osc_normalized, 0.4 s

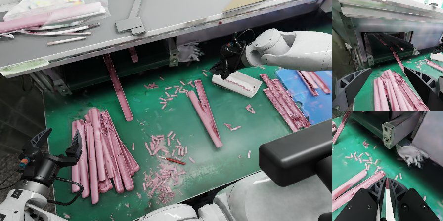R 504 -167 88, 44 47 -77, 73 -68 -1, 5. L 360 409 215, 88 -39 -29, -40 -92 2, 90. Camera 49 200 796, 43 -15 -89, -33 -94 0

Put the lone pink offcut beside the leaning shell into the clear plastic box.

[-0.016, -0.316, -0.221, 0.007, -0.006, -0.033, 1.00, 0.000, 0.000, 0.000, 0.000, 0.000, 0.000, -1.00]
